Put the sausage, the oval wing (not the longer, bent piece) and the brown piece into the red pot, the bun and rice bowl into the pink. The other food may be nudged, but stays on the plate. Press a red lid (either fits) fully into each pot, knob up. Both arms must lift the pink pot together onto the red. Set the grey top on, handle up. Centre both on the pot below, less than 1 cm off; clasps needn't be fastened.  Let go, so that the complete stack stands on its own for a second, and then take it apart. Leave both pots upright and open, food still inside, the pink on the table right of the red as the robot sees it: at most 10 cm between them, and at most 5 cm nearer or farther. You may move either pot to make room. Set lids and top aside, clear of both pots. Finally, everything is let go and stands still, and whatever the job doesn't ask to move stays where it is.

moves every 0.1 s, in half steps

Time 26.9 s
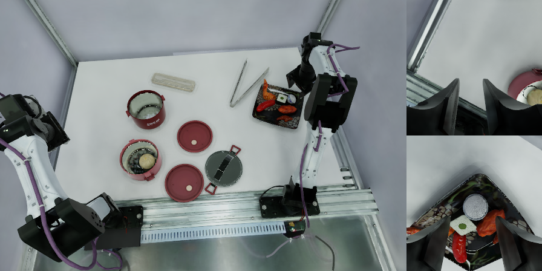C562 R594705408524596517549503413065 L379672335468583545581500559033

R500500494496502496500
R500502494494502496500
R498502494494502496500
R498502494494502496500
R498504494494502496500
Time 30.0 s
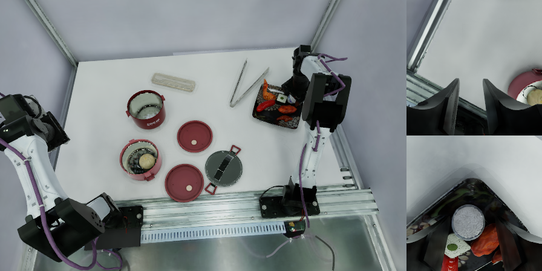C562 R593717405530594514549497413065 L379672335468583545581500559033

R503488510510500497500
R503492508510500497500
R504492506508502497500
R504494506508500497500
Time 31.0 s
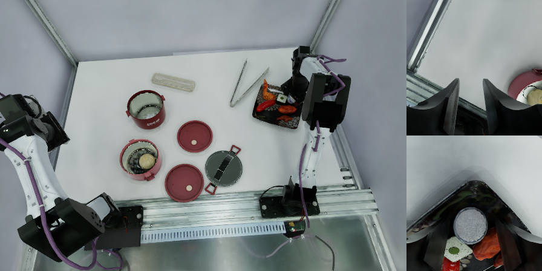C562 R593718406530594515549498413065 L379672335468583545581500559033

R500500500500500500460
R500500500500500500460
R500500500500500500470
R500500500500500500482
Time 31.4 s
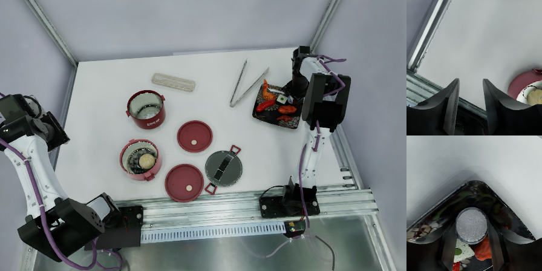C562 R593718406530594515549498413041 L379672335468583545581500559033

R500500500500500500482
R500500500500500500482
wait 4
R500482500 L493490484500494500500
R500466500 L488482465500488500500
R500448500 L478482434500474500500
R500436502 L476482410500464500500
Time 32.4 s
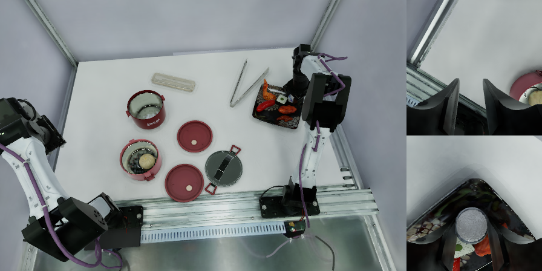C562 R593716406530594515549498413041 L377672332466584542577500563033

R500446500 L480492411502464500500
R500460496 L487510421500468498500
R483446487502496500490 L499520450496482496500
R467424484504490500490 L506516474496492496500
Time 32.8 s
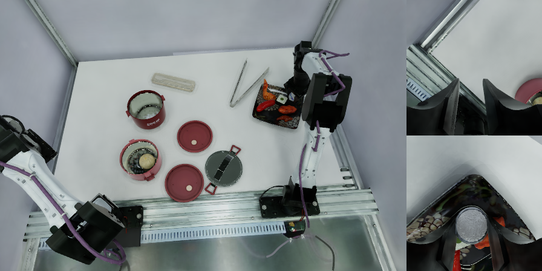C562 R592712405530594513549496413041 L373671319457583537564499577033

R418416467506472500490 L507506490
R377410452510456501490 L507502492
R346420436512440503490 L507500492
R336436435512430503490 L507500492
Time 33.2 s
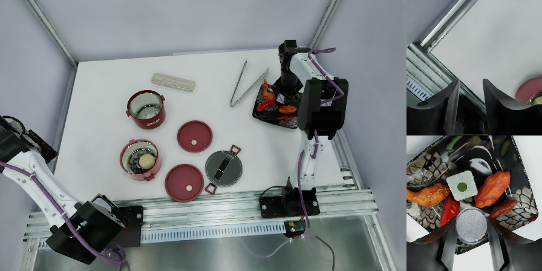C562 R577704398528594518563496422041 L373672319457583536564499577033

R339454441514424505490 L507500492
R345464446514422507490 L507500492
R345468446514420507490 L505500492
R343464448513418509490 L504500494
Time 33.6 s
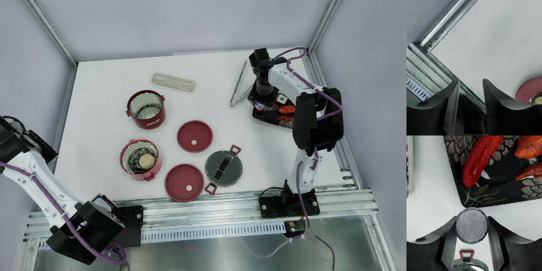C562 R549699386516594530590498456041 L373672319457583536564499577033

R339464445515416509490 L504500494
R339466443513416509490 L505500492
R339468441513416511490 L504500494
R339470441513416511490 L504500494
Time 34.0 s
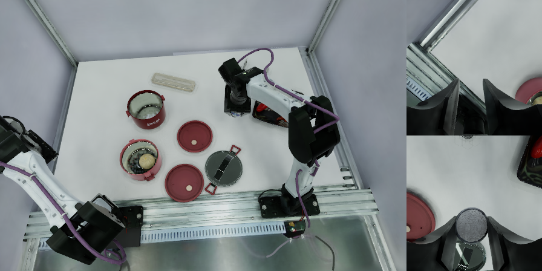C562 R523697376500593537600501497041 L373672319457583536564499577033

R340470439513418511490 L504500494
R338468439513420513490 L504500494
R333466441513420513490 L504500494
R327464449515422515490 L504500494
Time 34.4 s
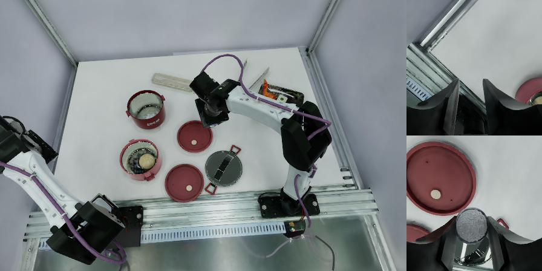C562 R500694363483591537593502537041 L373672319457583536564499577033

R325472451513424515490 L504500494
R327484447511426513490 L504500494
R327488445509430513490 L502500496
R327484443511432515490
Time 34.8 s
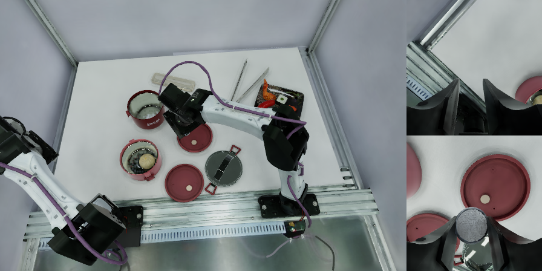C562 R474692354468589532574503567041 L374672319458583536564499577033

R325484441511434515490
R328484437511436515490
R328488437509440515490
R334496433507442512490
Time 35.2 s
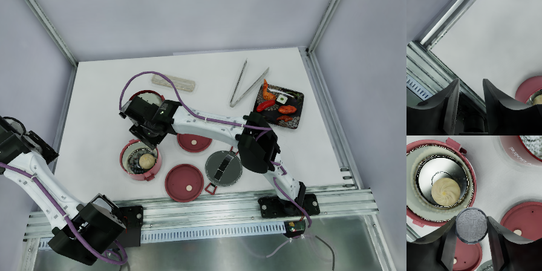C562 R446691344453585525550502586041 L374672318458583536564499577033

R360504439505450508490
R381512442504458504490
R434510462500472500490
R473504480498484498490
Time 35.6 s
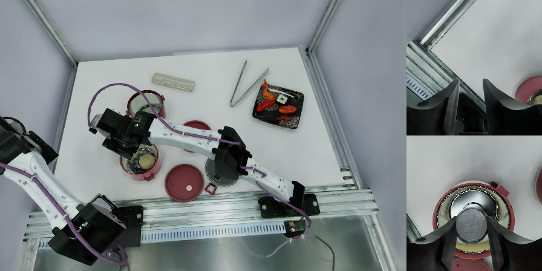C562 R428694336447583519534500594041 L374672318458583536564499577033

R505500490496490496490
R504488496498492502490
R496486500500494504490
R494486502500494506490
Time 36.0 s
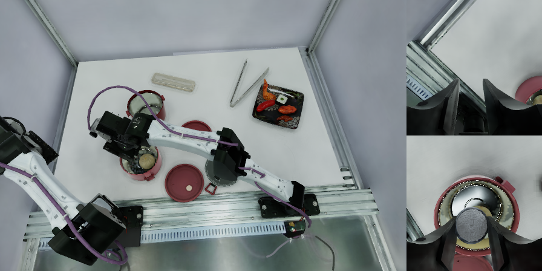C562 R429695335449584518532500595041 L374672318458583536564499577033

R494484502500494506490
R494484502500494506490
R494484502500494506490
R494484500498494506490
R494484502498496506490
R494484502498496506490
R494484502500496506490
R492484501499496508490
R492484501499496508490
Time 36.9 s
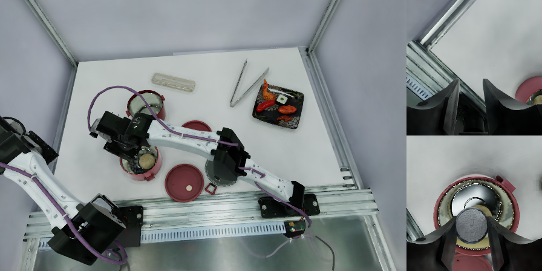C562 R429695335450585517532500595041 L374672318458583536564499577033

R492484501497496508490
R490482501499496508490
R490478501499496508490
R490478501499496508490
R490478503499496510490
R490480503499496508490
R490478503499496508490
R490478503499496510490
R490480503499496508490
R490480503499496508490
R490480501499496508490
R481494509503496518490
R473506514504496528490
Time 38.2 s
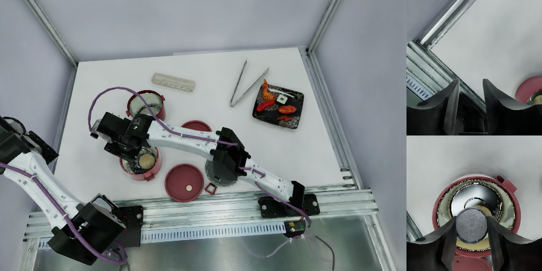C562 R429696335450585517532500595041 L374672318458583536564499577033

R473526514504496526490
R461506514506496532490
R449486519508496537490
R455488517508496535490
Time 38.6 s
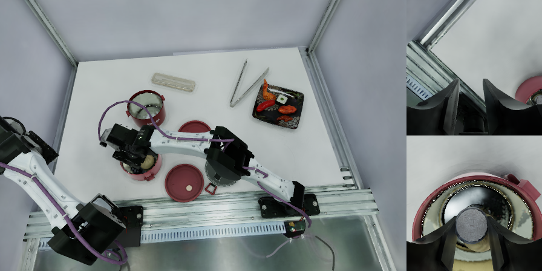C562 R430712335449584517532500595041 L374672318458583536564499577033

R467488514506496528490
R473488510505496522490
R479484509503496518490
R486486507501496514490
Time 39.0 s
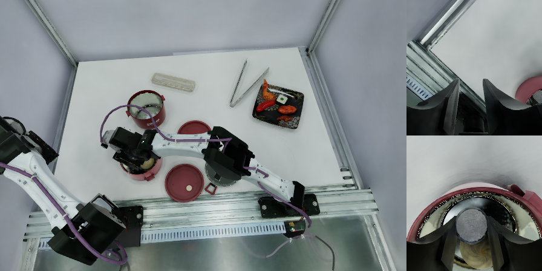C562 R427715335444581519532500595041 L374672318458583536564499577033

R490494505501496512490
R492500505501496510490
R494496506501496510490
R496492504499496508490
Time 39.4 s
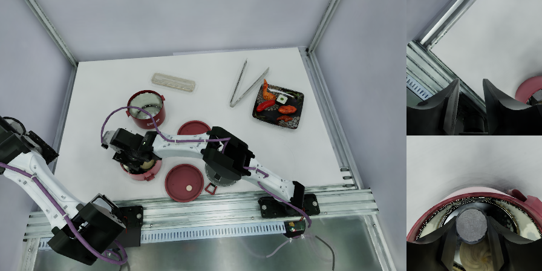C562 R426717336442579519532500595041 L374672318458583536564499577033

R498492504500496506490
R500490502
R500490502500496504514
R500490502500496504510
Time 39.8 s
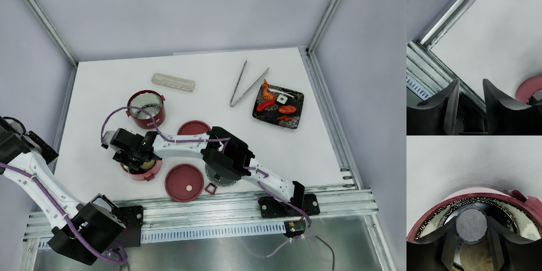C562 R426717336442579519532500595046 L374672318458583536564499577033

R500490502500496504508
R498488502500496506500
R498488504500496506500
R498488504500496506500
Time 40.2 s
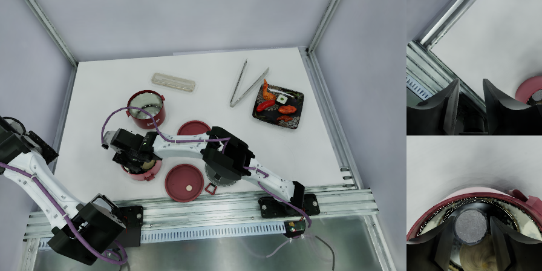C562 R426717336442579519532500595050 L374672318458583536564499577033

R500488504
R500462504
R500436504
R500404504
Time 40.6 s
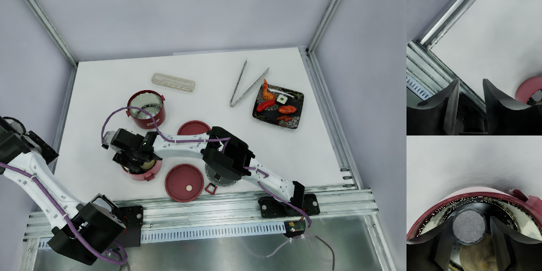C562 R427717335443580519532500595050 L374672318458583536564499577033

R500372504
R494352506501498508500
R494348506501498510500
R502380504501498508500
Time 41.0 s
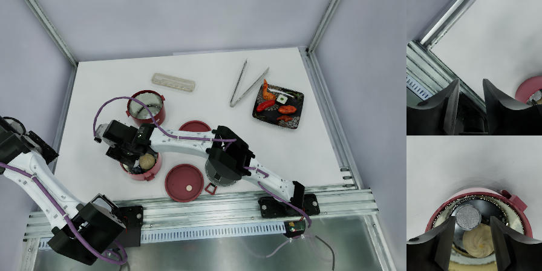C562 R425703336442579519532500595050 L374672318458583536564499577033

R506416502500498506500
R541440517496506502505
R568442530494514502500
R607438553490532501500
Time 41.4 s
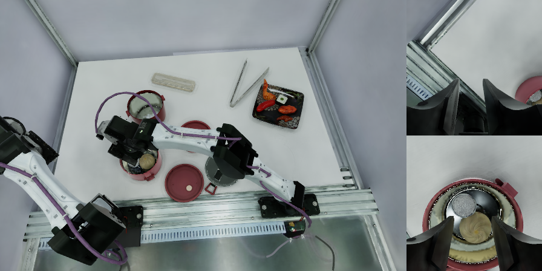C562 R432701337447583519534500594054 L374672318458583536564499577033

R632430571486546503500
R641434579484558507500
R643446579484564505500
R645466576484570503500
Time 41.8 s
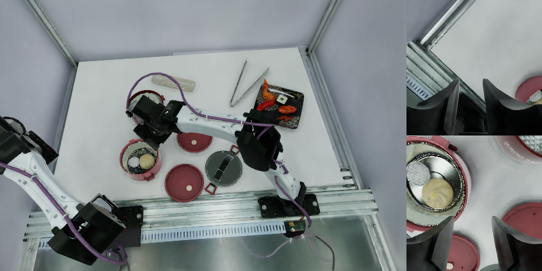C562 R455696349455586526559506581054 L374672318458583536564499577033

R644476571484572501500
R650484568482576499500
R654484570482580499500
R656484570484584499500
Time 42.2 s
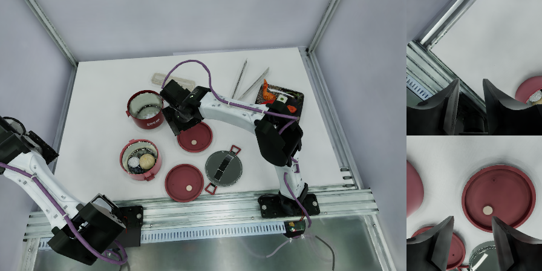C562 R475696360467589531581510557054 L374672318458583536564499577033

R658486568484586499500
R658490564484588499500
R658494562484590499500
R658498560486592497500
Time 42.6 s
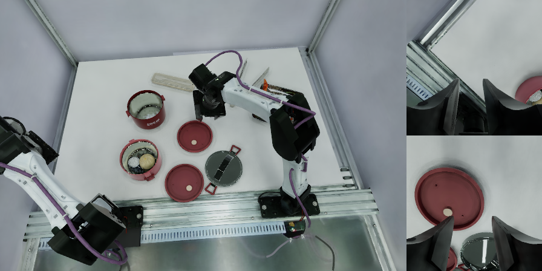C562 R502697374486593534599511511054 L374672318458583536564499577033

R659500558486592497500
R659502554488592497500
R659504554486594495500
R659510554486594495500
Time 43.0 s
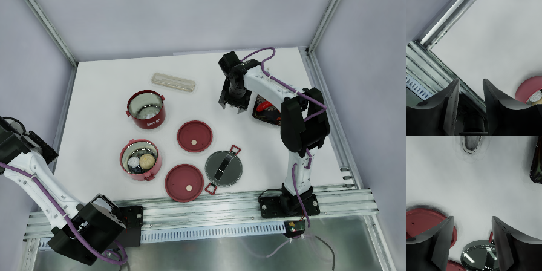C562 R526698384502595530593509465054 L374672318458583536564499577033

R657514556486594495500
R654522560486592495500
R652528560486590493500
R635530551488576493500
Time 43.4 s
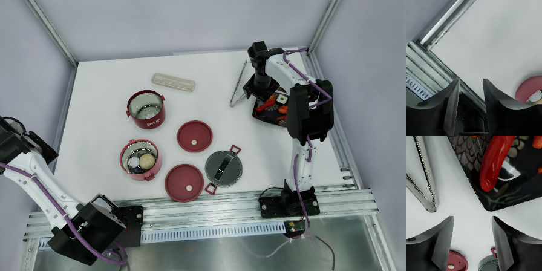C562 R551701396515597521568505427054 L374672318458583536564499577033

R616530542490564495500
R571520519492540495500
R538508506494522498500
R510500497496510498500
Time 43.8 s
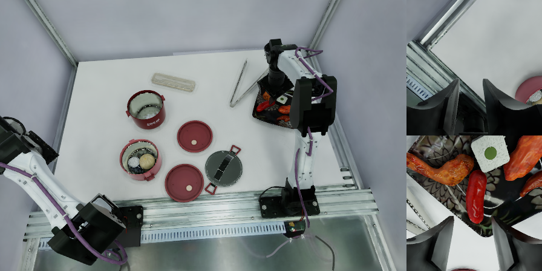C562 R563705400520597515551503414054 L374672318458583536564499577033

R502496496496506498500
R502498496
hold
hold
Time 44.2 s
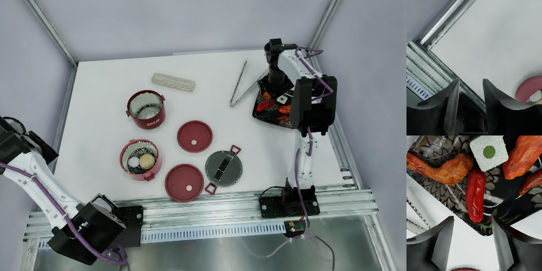C562 R563704400520597515550503413054 L374672318458583536564499577033

hold
L535500512498518498510
L569498524496534496510
L614508539494560494508
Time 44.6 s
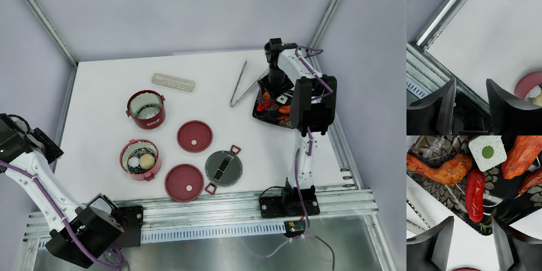C562 R563704400521597514549502413054 L376672320460584538568499574043

L643518543490576493500
L654532542487584491500
L656550536481588491500
L652562532476586492500
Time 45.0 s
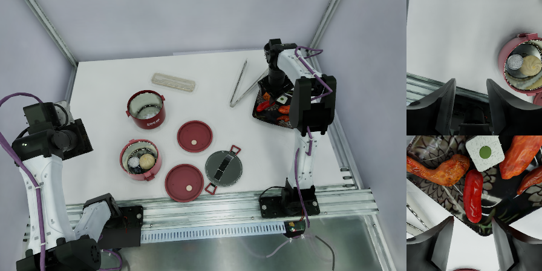C562 R563705400522597513549501413054 L402673330485585550595499530044

L652564532476586494500
L654566538478584499500
L653566546482580501500
L655564552486572501500
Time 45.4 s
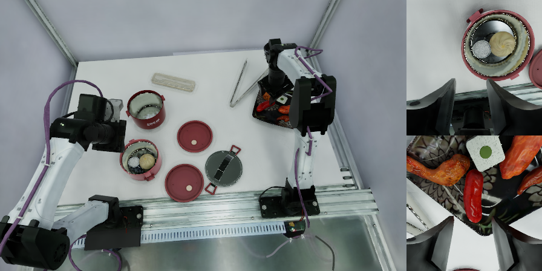C562 R563704400522597513549501413054 L427683336507592539599500483044

L653564554488564501500
L655558556490556501500
L658550562494552502500
L664546567496546500500
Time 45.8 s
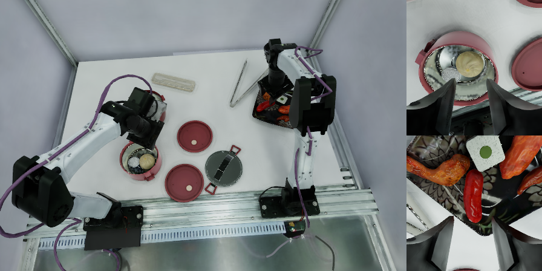C562 R563704400522597513549501413054 L450694344513596526589500454044

L664550563496542500500
L661554557494536500500
L659556550494532502500
L642554541494528502500
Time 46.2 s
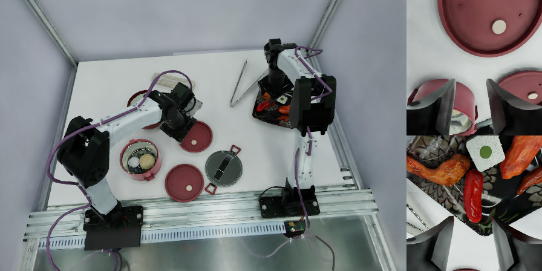C562 R563704400522597513549501413054 L474703355515597520579501439044

L622550530494524502500
L575530511496516500500
L536512496496510500500
L511500487496506500500
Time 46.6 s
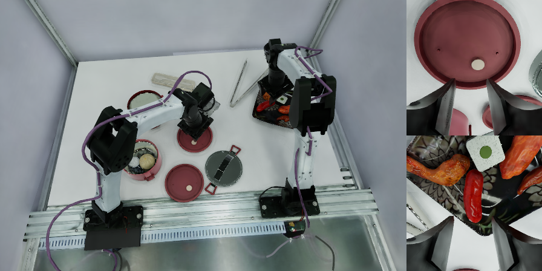C562 R563704400522597513549501413054 L486709360515597518575501434044

L507494486496506498500
L507496484496506498500
L507496484496506500500
L507496484496506500500
L507496484496506500500
L505498484496506500500
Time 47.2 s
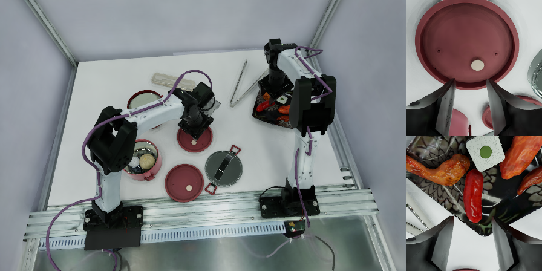C562 R563704400522597513549501413054 L486709360516597519575500434044

L505500482496506500500
L503500482496506500500
L505498484496506500500
L503498484496506500500
L503500482496506500500
L505500482496506500500
L505500482496506500500
L505500482496506500500
L503498482496506500500
L503498484496506500500
L503500484496504500500
L503500484496504500500
L503498484
L503500484
L503500484
L503498484
L507504486
L511508489
L513510489
L513516489
L511520489
L511520491
L509524491
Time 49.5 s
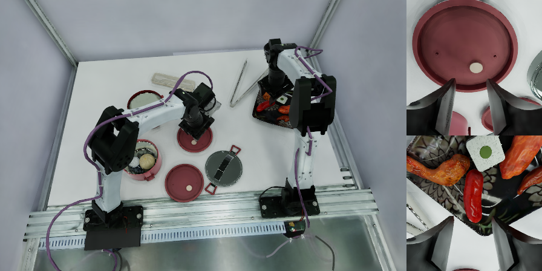C562 R563704400522597513549501413054 L487710360516597518575500434044

L507528486
L505530484496504502500
L503534482496504502500
L503536482496504502500
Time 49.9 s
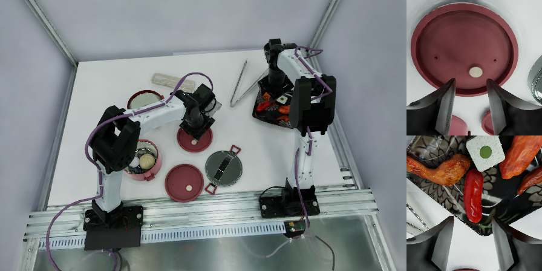C562 R563704400522597513549501413054 L487712360517597519575500434044

L503534482496504502500
L503534484494504502500
L503534484496504502500
L501532484496504502500
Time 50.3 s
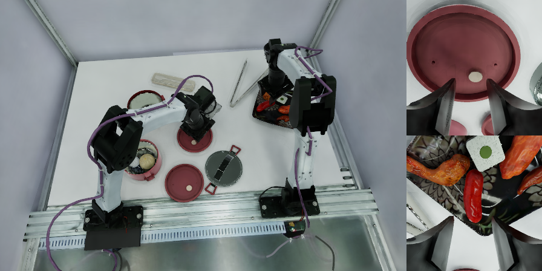C562 R563704400522597513549501413054 L488714361517597519575500434044

L501528482496504502500
L501522484496504502500
L501518484496504502500
L501518482494504504500
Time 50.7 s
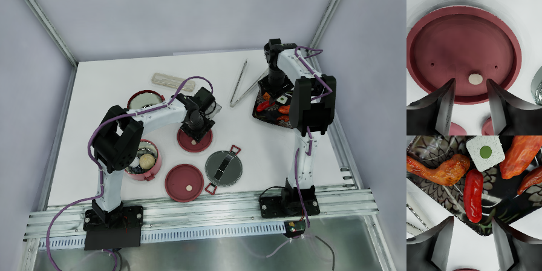C562 R563704400522597513549501413054 L488715361517597519575500434044

L499518482494504504500
L499518482494504504500
L501516482494504504500
L501514482496504502500
L501514482496504502500
L501512482496504502500
L499514482496504502500
L499514482496504502500
L499514482494504504500
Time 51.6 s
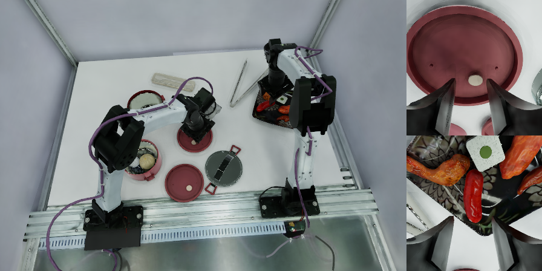C562 R563704400522597513549501413054 L488716360517597519575500434044

L501512482496504502500
L501512484496504502500
L501512482496504502500
L501512482496504502500
L501512482496504502500
L501512482496504502500
L501512482496504502500
L501510484496504502500
L501506490
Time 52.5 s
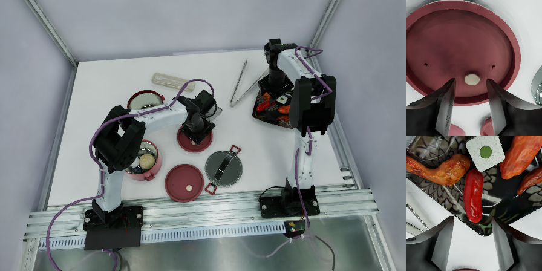C562 R563704400522597513549501413054 L488717359517597518574500433044

L500504496
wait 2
L496508498
L496514498
L494520498
